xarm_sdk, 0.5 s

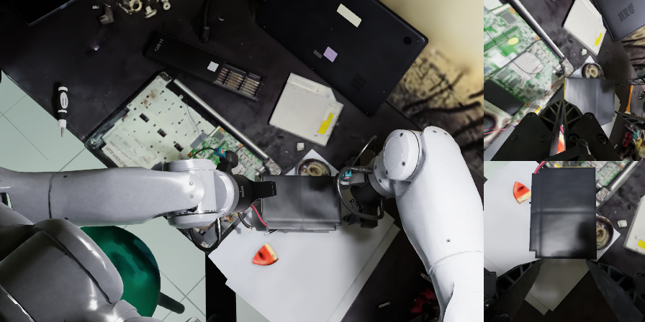R 427 49 54, -21 22 -95, 75 66 -1, 67. L 319 174 58, 45 -16 -88, 62 -66 43, 0. Camera 92 7 1102, 24 22 -95, 68 -74 0
right.set_servo_cartesian([426.9, 49.0, 53.5, -179.5, -17.5, 131.3])
right.set_gripper_position(691)
left.set_servo_cartesian([318.5, 174.4, 58.4, 153.7, -11.4, 48.8])
left.set_gripper_position(0)

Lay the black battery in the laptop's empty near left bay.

right.set_servo_cartesian([407.0, 108.5, 61.0, -180.0, -22.8, 119.7])
right.set_gripper_position(695)
left.set_servo_cartesian([345.6, 226.3, 65.7, 151.7, -11.9, 35.6])
